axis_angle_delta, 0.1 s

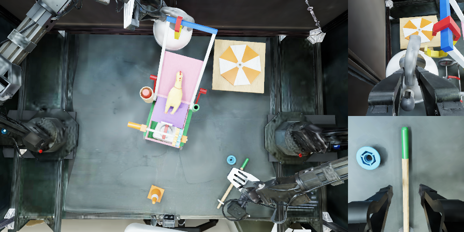R -154 -260 43, -4 2 -100, -56 -83 1, 36. L 340 25 300, -4 -86 -51, -100 8 -5, 13. Camera 11 3 855, 8 -1 -100, 1 -100 2

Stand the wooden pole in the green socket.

right rotation: -0.50 -0.08 0.86 0.1; gripper: 3.6
left position: -1.1 -0.7 1.3; rotation: 0.37 -0.88 -0.30 1.7; gripper: 0.0
